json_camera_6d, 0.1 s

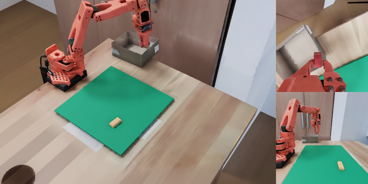R 23 -160 978, 10 70 71, 45 61 -66, 14. Camera 671, -1 -71 -71
{"arm": {"position": [0.023, -0.160, 0.978], "rotation": [0.890, -0.379, 0.253, 0.446, 0.608, -0.657], "gripper": 0.014}}

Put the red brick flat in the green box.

{"arm": {"position": [0.022, -0.160, 0.978], "rotation": [0.890, -0.380, 0.252, 0.446, 0.608, -0.657], "gripper": 0.000}}
